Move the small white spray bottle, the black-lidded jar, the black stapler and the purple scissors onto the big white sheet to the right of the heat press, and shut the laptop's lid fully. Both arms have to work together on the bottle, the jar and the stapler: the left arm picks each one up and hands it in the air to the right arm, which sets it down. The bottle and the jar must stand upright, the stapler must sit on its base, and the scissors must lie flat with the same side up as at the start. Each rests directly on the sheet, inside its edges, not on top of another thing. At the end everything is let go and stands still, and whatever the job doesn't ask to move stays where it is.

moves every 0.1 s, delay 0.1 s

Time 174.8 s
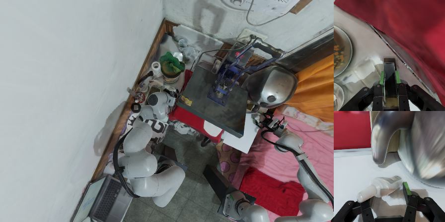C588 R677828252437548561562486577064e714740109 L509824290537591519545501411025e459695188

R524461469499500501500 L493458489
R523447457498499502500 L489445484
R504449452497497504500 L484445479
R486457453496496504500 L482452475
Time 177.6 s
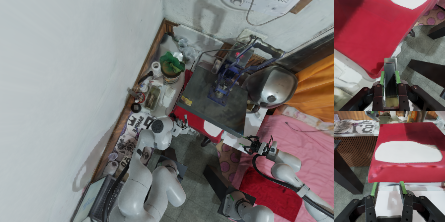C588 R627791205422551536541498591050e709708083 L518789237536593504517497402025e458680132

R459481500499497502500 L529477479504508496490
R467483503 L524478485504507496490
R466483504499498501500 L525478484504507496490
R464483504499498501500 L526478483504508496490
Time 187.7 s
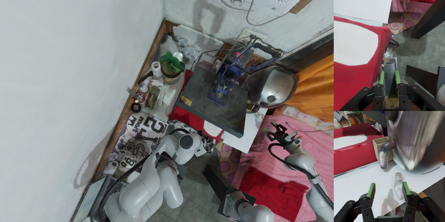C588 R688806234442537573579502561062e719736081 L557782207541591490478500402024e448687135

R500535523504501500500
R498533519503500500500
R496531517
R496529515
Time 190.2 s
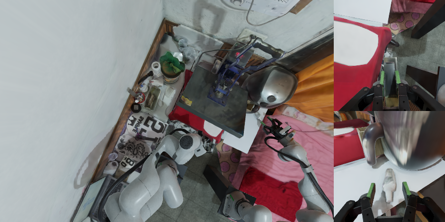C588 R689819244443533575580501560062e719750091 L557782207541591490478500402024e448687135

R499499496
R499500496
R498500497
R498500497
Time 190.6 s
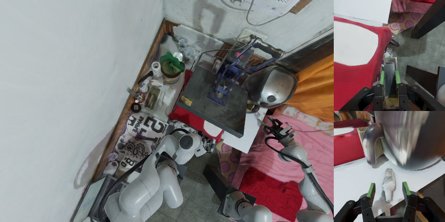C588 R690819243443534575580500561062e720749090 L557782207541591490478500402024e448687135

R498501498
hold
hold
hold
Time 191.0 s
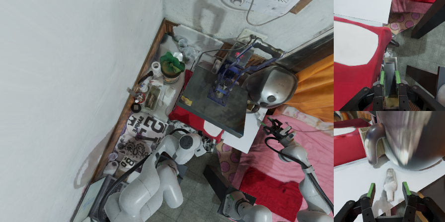C588 R689819243443534574579500561062e720748090 L557782207541591490478500402024e448687135

R501502500
hold
R497509505
R494517511499499498500
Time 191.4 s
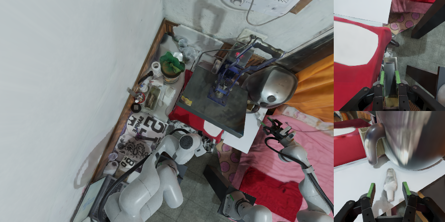C588 R689819242443534574579501561062e719749091 L557782207541591490478500402024e448687135

R489523517498498498500
R487527524498498498500
R488526528
R490524529499499498500
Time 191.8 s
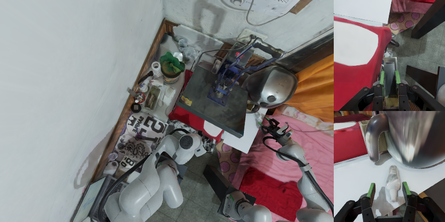C588 R685825244441538571577501563062e719749095 L557782207541591490478500402024e448687135

R493519526e492512530
R495516524
R498512520502502501500
R500510517502503502500
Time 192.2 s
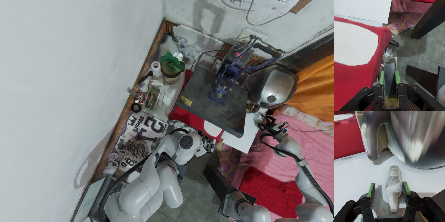C588 R682829248440540569576500565062e717750101 L557782207541591490478500402024e448687135

R501507515503503502500
R501506514503503503500e497510510
R501505514503503503500e497510510
R501505513503503502500
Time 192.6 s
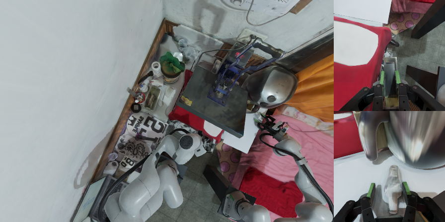C588 R682829249441540570577501564062e717750102 L557782207541591490478500402024e448687135

R501505513503502501460
R501505513503502501460
R501505512502502501460
R500504509502501500460
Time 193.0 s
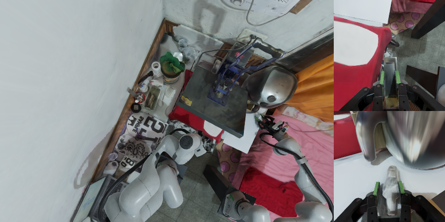C588 R682830251441539571577501564034e717750103 L557782207541591490478500402025e448687135

R500503505501501500466
R501503502501501500466
R501503500501501500467
R501503500
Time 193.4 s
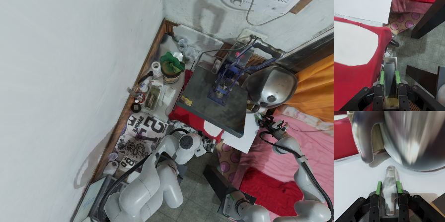C588 R682830252441538571577500563034e716751105 L557782207541591490478500402025e448687135

R501503500
R501503500
R501503499
R502489495
R503474490
R503464485497497494490
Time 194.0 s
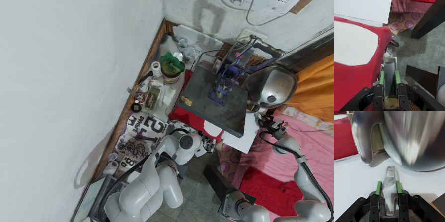C588 R683830253442538572578500563034e716749104 L557782207541591490478500402025e448687135

R500455479494493488490
R498454473490489482490
R495457469487487478490
R493465467484486476490
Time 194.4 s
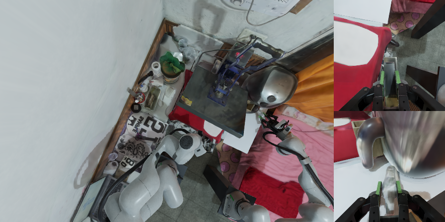C588 R684818252443544569574492567034e715738105 L557782207541591490478500402025e448687135

R493476466483486474490
R495485467483487473490
R497490469483488473490
R499494471483488473490
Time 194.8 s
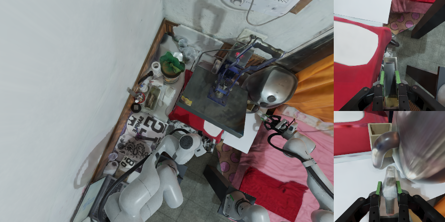C588 R681810248446563556562484577034e707717109 L557782207541591490478500402025e448687135

R500496473483489474490
R502497475484489474490e455449513
R504497477485490473490e455455513
R506498480485490473490
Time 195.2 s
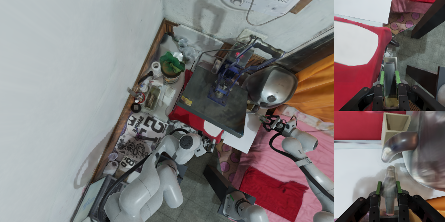C588 R678810244456580542547481586034e696704114 L557782207541591490478500402025e448687135

R507499483486491473490
R509500486486491473490
R511499490486492473490
R513498492487492473490
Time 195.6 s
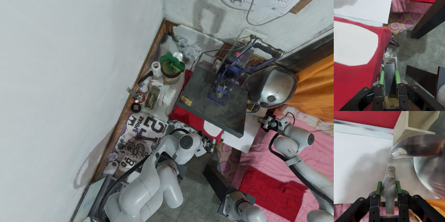C588 R675813242471592528531481593034e686698121 L557782207541591490478500402025e448687135

R514498495488492473490
R516498496488492473490e477494514
R517498497489493473490e483500513
R518498499490494475490
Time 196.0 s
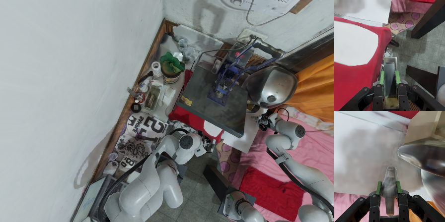C588 R674815242492599515514487598034e678697127 L557782207541591490478500402025e448687135

R519500502492495478490
R519501504493497481490
R519502505494497482490e501513513
R519501505494498482490e505516512
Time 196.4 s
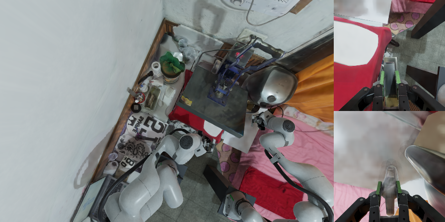C588 R674818242508599507502493600034e675698131 L557782207541591490478500402025e448687135

R519501506495498483490
R518499507496500487490
R518495506498502490490
R517495503499503492490e507507502
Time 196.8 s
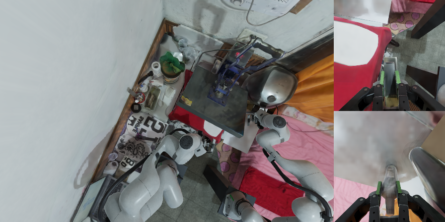C588 R674819243518598503496498600034e675701134 L557782207541591490478500402025e448687135

R518495502500504494490e508505499
R516495501501504495490
R515495501501504496490
R513495500501504497490
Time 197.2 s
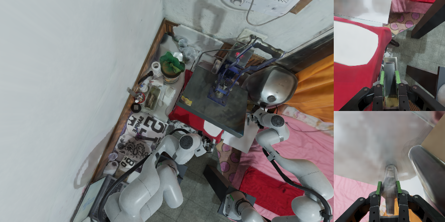C588 R676819243521598502497498600034e676703135 L557782207541591490478500402025e448687135

R510495500500503498490
R506495500
R502496500
R499497500
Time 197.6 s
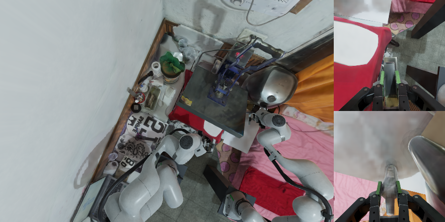C588 R679819243523597502500498600034e677703135 L557782207541591490478500402025e448687135

R498499499
hold
hold
hold
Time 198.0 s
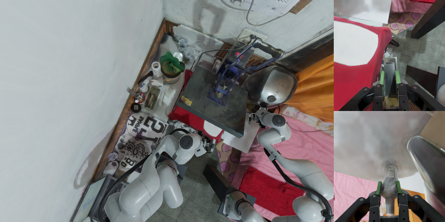C588 R679818243523597502500498600034e677703134 L557782207541591490478500402025e448687135

R500501498501500499490
R499501498
R499502498502500498490
R498503498503500498490e513505495
R498502498e516507494
R497503498
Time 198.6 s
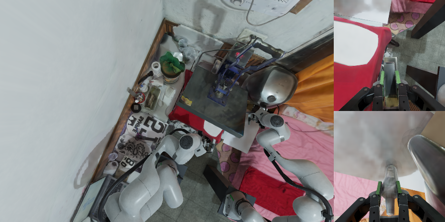C588 R678818243527596504500496600034e678704134 L557782207541591490478500402025e448687135

R499504498
R500505498
R499505498e514511498
R498504498e515512498
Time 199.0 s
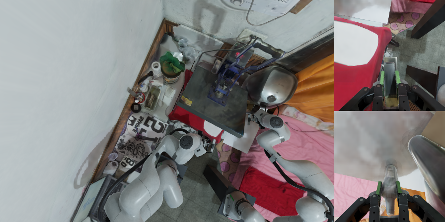C588 R679819243527596505500495600034e681705133 L557782207541591490478500402025e448687135

R497505498
R498506499
R498506499
R498505499e511511499
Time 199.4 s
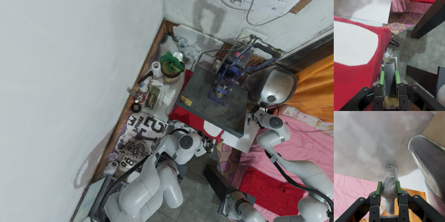C588 R679820243526596505500495600034e684707132 L557782207541591490478500402025e448687135

R497504499e512512499
R497505499
R497506499499500503490
R499505500
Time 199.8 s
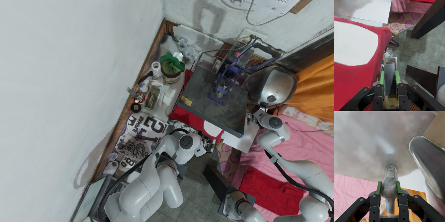C588 R679820243526596505500495600034e685708132 L557782207541591490478500402025e448687135

R500500500500500500490
hold
hold
hold
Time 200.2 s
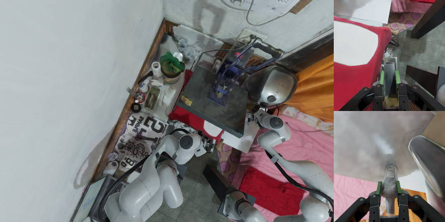C588 R679820243526597505500495600034e686709132 L557782207541591490478500402025e448687135

hold
R500500500500500500514
hold
hold
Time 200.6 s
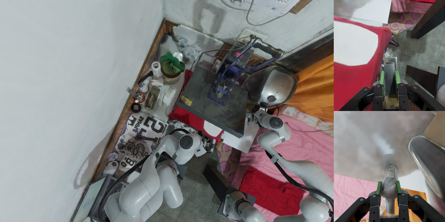C588 R679820243526596505500495600040e686709132 L557782207541591490478500402025e448687135

R500500500500500501495
R500500500500500500488
R500500500500500500488
hold
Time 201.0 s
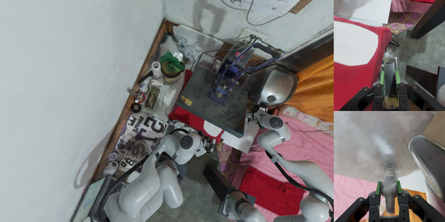C588 R679820243526597505500495600035e686709132 L557782207541591490478500402025e448687135

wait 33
R500500500500500500505
R500500500500500500505
R500500500500500500505
hold
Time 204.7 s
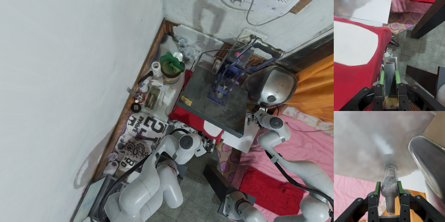C588 R678820243526597505500495600040e686709132 L557782207541591490478500402025e448687135

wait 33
R500500500500500500506
R500500500500500500506
R500500500500500500505
hold
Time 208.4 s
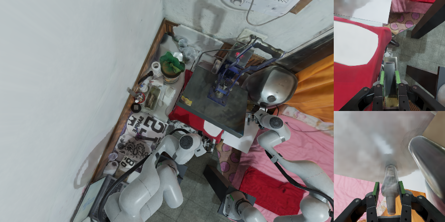C588 R679820243526597505500495600046e686709132 L557782207541591490478500402025e448687135

hold
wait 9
R500499500500500500517
R500499500500500500517
R499496499500500500516
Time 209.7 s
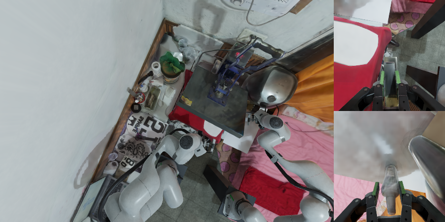C588 R679820243526597505500495600060e686709132 L557782207541591490478500402025e448687135

R498494499
R497488499e505499495
R495483498e505497494
R493474497
